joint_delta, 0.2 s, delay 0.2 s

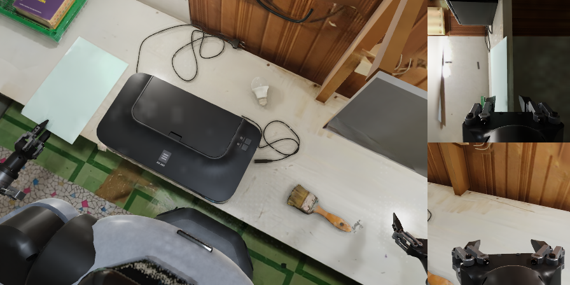R joints -99 44 69 106 33 -31 -45, 410 -454 137, 75 30 -60, 37 -93 0, 90. L joints 113 -51 -47 -58 63 -32 -64, 181 606 -1, 99 -4 -16, -16 0 -99, 43. Camera 133 -21 1018, 23 12 -96, 47 -88 0

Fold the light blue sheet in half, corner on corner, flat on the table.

L499502497498497500496499
